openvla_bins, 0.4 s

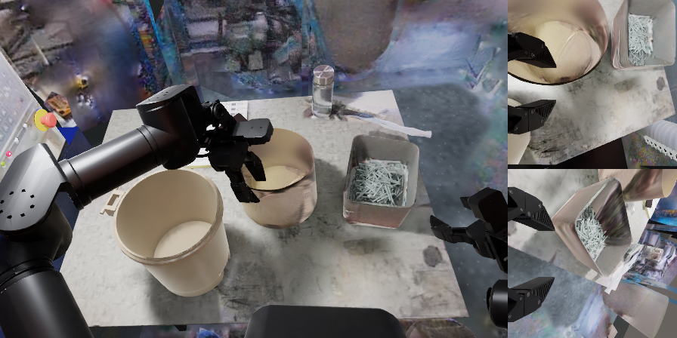R 458 99 879, -11 -21 97, 85 -52 -2, 77. L 7 48 892, 41 58 70, -25 81 -53, 55. Camera 939, -10 -61 -79

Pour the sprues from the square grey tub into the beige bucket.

124 121 128 122 139 71 181 120 117 115 128 128 128 132
